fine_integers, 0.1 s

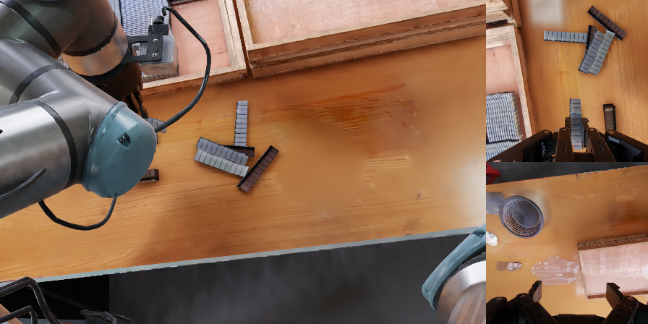R 374 -361 412, 48 1 -88, -2 100 0, 88. L 356 230 59, 0 0 -100, -100 -4 0, 17. Camera 7 5 713, 39 10 -91, 4 -100 -9
37385,-36105,41185,-275,26427,32,8755,35609,23023,5937,22693,-21713,-27,1711

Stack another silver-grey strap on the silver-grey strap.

37385,-36106,41187,-275,26427,31,8760,34959,24860,5714,23649,-20670,-28,659
